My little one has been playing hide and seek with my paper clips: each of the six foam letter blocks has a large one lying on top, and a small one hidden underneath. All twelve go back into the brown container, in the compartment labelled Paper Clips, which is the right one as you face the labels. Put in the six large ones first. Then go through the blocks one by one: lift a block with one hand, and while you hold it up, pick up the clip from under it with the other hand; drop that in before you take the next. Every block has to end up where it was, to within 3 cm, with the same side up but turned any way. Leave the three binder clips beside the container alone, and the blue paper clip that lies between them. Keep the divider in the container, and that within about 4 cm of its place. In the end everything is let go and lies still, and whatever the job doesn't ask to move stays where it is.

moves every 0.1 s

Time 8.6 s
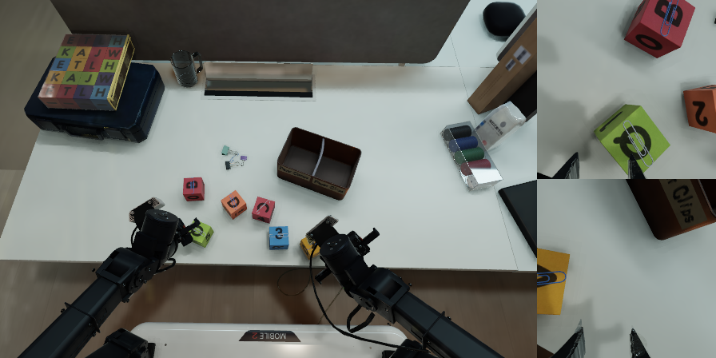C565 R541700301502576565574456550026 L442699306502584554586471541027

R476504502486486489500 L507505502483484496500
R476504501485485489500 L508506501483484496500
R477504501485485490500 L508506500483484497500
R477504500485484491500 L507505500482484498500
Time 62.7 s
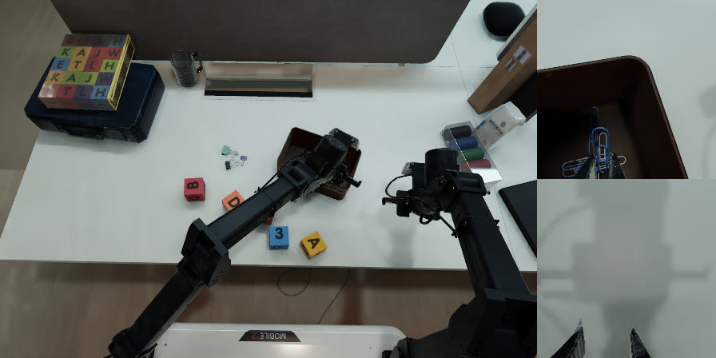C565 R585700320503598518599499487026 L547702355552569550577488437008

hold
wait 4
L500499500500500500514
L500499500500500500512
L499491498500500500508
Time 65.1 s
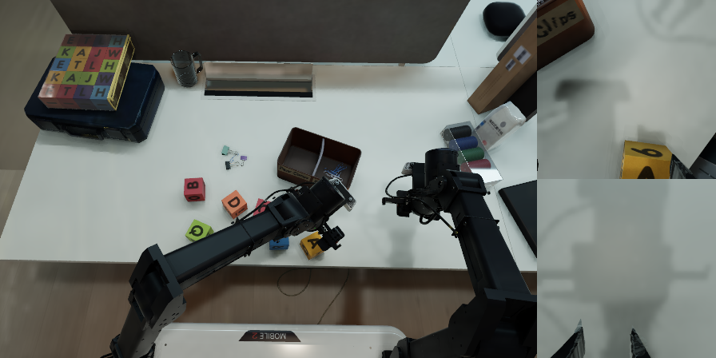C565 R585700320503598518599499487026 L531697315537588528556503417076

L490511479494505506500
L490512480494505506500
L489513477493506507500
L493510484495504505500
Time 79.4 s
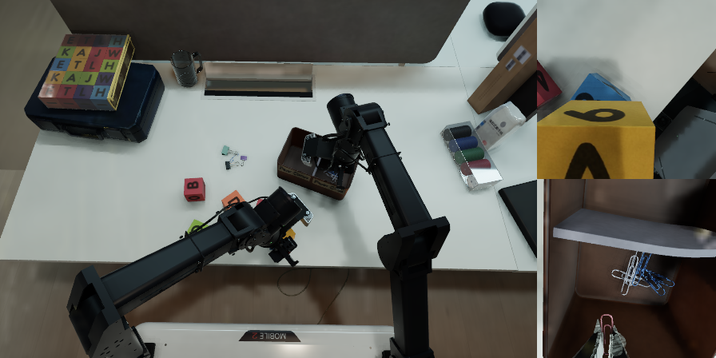C565 R543697348499599510522490597005 L504695303526595518560499420043

R504531512499516502495 L535496499500505501500
R503528511500514502495 L535496499500505501500
R503522509500511502495 L534501498500505501500
R502518508500508501495 L533507498500505501500
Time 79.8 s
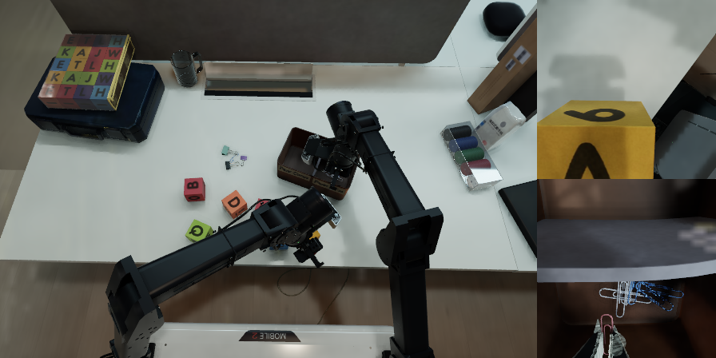C565 R545708351499600509538492592005 L519695303527595516554499416043

R501514506500506501495 L527517498500505501500
R502513505500504501495 L522525499501505500500
R502509505 L514527500501505499500
R502507504 L509525500501505499500
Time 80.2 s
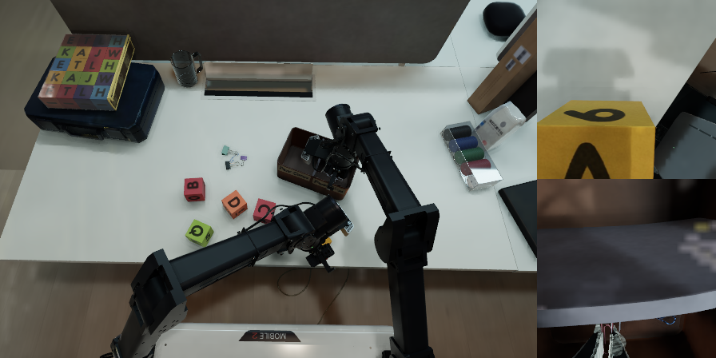C565 R545713352499600508543493590005 L527705302527595514548499412043

R501506503501502500495 L505521500501505499500
R501504502 L504511501501503499500
R501503502 L503509501
R501502502 L502509501
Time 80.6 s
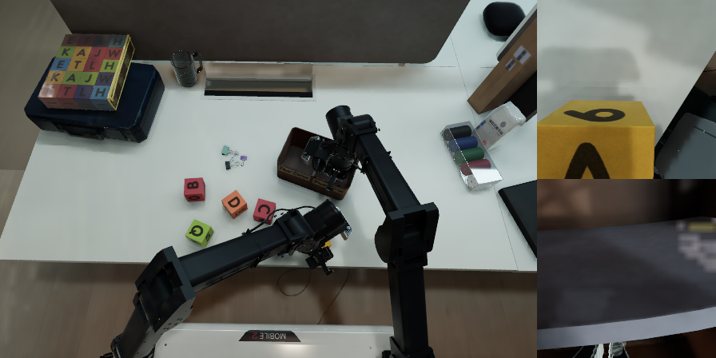C565 R545714352499600508544493589005 L528711302528595514546500411043

R501502502 L501511500500502500500
R501502502 L501509500
R501502502500501500495 L501507501
R501502502 L501506501
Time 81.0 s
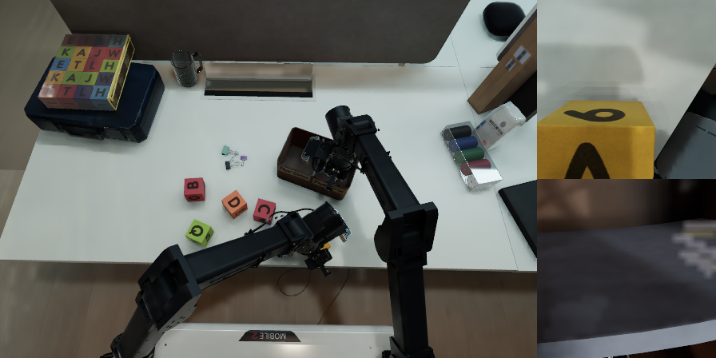C565 R545715353499600508545493589005 L528714302528595513545499410043

R502501502 L500507500
R502500501 L500507500501501499500
R502500501 L501504500
hold
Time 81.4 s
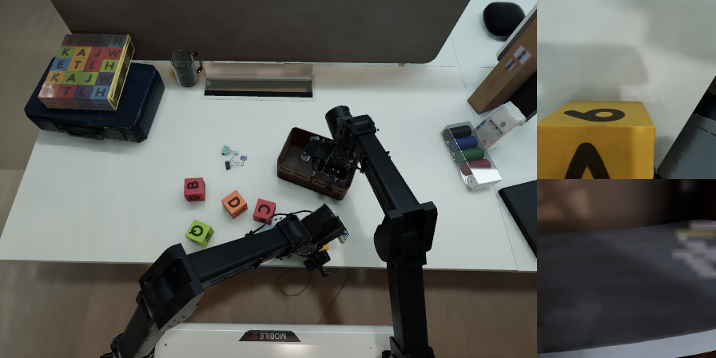C565 R545715353499600508545493589005 L528717302528595514544500410043

L502498501
hold
hold
hold
hold
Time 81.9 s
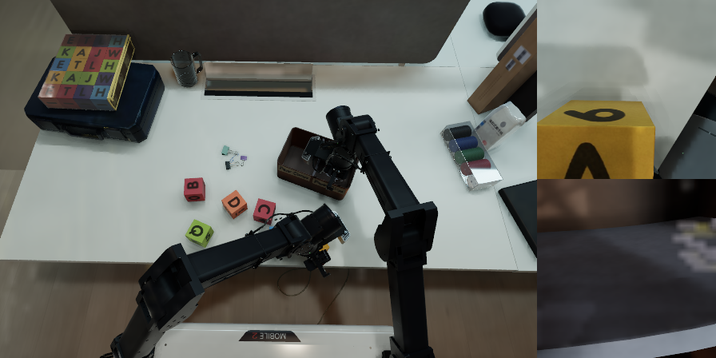C565 R546716353499600508545493589005 L528717302528595514544500410043

R500499500500500500514 L501498500500500500534
R500499500500500500513 L500498500500500500534
R500499500500500500510 L499493499500499500522
L499487499499498501500
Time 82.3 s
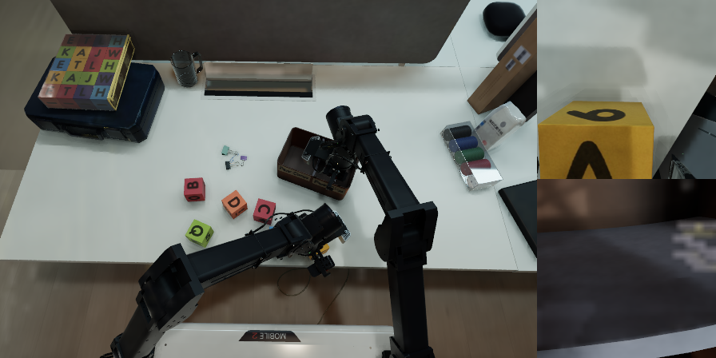C565 R546716353499600508545493589017 L528716302528595514544500410075

L498481499498490501500
L498477500498483502500
L493479500498478503500
L490480501498477503500
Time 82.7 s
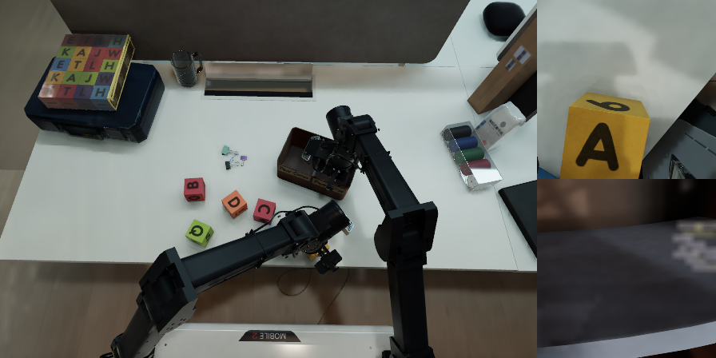C565 R546715353499600508545493589017 L528708302524596516560499420075

L484485501498476503500
L482485502499476502500
L480489503500477502500
L479492503501477501500
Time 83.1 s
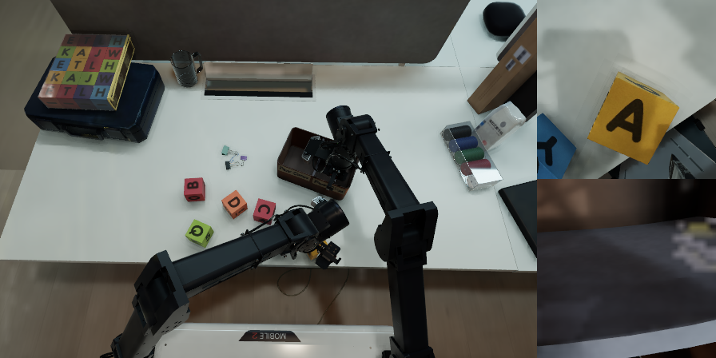C565 R546715353499600508545493589017 L523704303518596520577499437075

L477497504501476501500
L476499504501476501500
L476501505502476501500
L477502504503476501500
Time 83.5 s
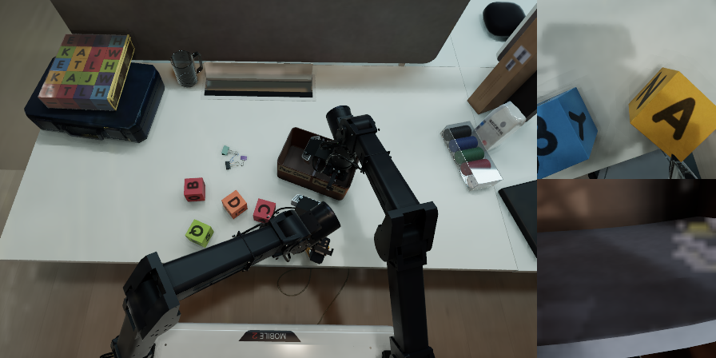C565 R546715353499600508545493589017 L515705303509596525593501463075

L479502505503478501500
L482501505503481500500
L485500505503484500500
L490499504503489500500
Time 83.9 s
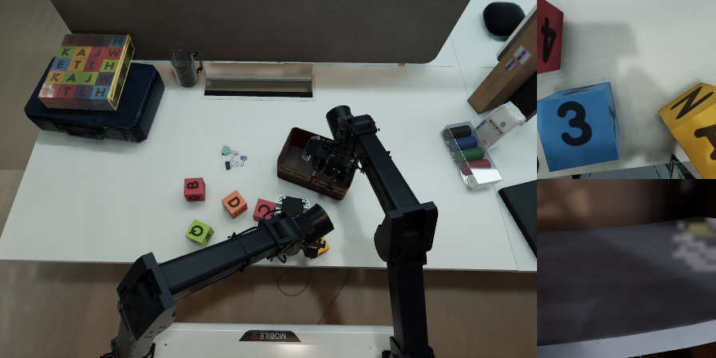C565 R546715353499600508545493589017 L509706304503596529599502483075

L491499503503491500500
L490499503503491500500
L489499504503490500500
L489500504503490500500
